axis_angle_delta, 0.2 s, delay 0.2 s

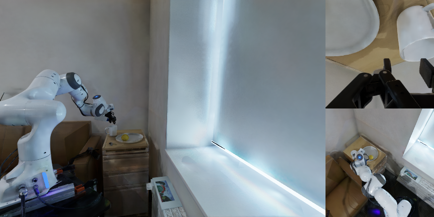R 728 458 204, 60 23 -77, -25 96 10, 44. Camera -204 -844 553, 79 59 -13, 60 -80 2

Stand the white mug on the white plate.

position: 1.4 1.6 -0.5; rotation: -0.12 -0.22 -0.97 2.2; gripper: 4.4
